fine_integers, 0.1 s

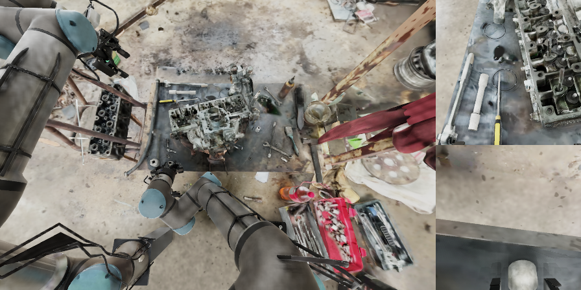R 402 178 30, 56 9 -82, -17 99 0, 38. L 710 297 306, 7 -48 -88, -99 -13 0, 87. Camera 256 -36 792, 31 -1 -95, 2 -100 2
40225,17839,2983,-2199,25247,636,3837,71030,29694,30593,20787,-18198,5361,8736

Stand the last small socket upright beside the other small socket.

40033,17312,7355,-2191,25229,648,3870,71037,29689,30588,20789,-18207,5386,8756
